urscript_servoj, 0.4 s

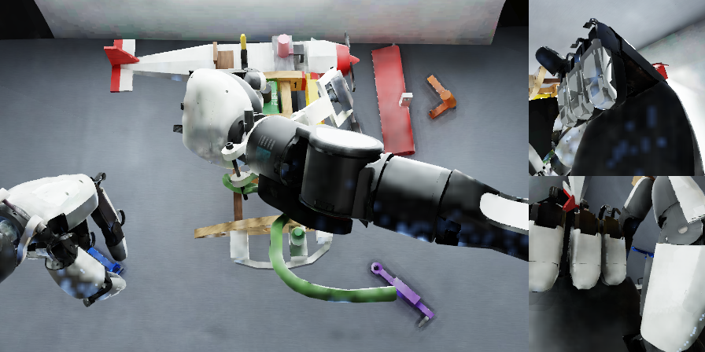R joints -14 -94 77 -53 -24 -60, 520 54 147, 14 -13 -98, -54 -84 3, 1, tips 38 85 66, 40 59 70, 25 72 4, 40 72 -9, 54 69 -26. L joints 40 -35 45 -104 -12 124, 359 217 116, -15 -83 -54, 95 3 -31, 25, tips 30 -94 69, 31 -45 69, 17 -69 6, 31 -69 -8, 46 -70 -20. Camera 169 52 745, 44 0 -90, 0 -100 0
servoj([-0.2507, -1.6411, 1.3380, -0.9225, -0.4165, -1.0518]) # right
rq_move(252) # right
set_thumb([0.038, 0.085, 0.066]) # right
set_index([0.040, 0.059, 0.070]) # right
set_middle([0.025, 0.072, 0.004]) # right
set_ring([0.040, 0.072, -0.009]) # right
set_little([0.054, 0.069, -0.026]) # right
servoj([0.6911, -0.6146, 0.7876, -1.8234, -0.2060, 2.1689]) # left
rq_move(189) # left
set_thumb([0.030, -0.094, 0.069]) # left
set_index([0.031, -0.045, 0.069]) # left
set_middle([0.017, -0.069, 0.006]) # left
set_ring([0.031, -0.069, -0.008]) # left
set_little([0.046, -0.070, -0.020]) # left

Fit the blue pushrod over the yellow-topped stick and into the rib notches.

servoj([-0.2494, -1.6401, 1.3358, -0.9094, -0.4308, -1.0602]) # right
rq_move(245) # right
set_index([0.040, 0.060, 0.070]) # right
servoj([0.7131, -0.7452, 0.7387, -1.8230, -0.8716, 1.9416]) # left
rq_move(172) # left
set_index([0.031, -0.046, 0.069]) # left
